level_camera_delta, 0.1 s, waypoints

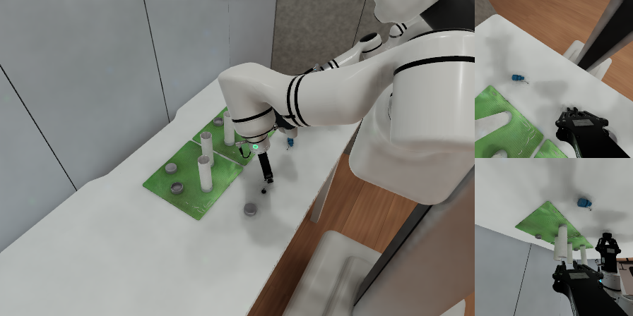R 96 593 767, -86 48 -18, 26 11 -96, 26. L 93 721 595, 25 97 3, 12 0 -99, 13. Camera 747, 0 73 68, 100 0 0

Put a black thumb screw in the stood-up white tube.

R514503501516480487499 L497472516503489495487
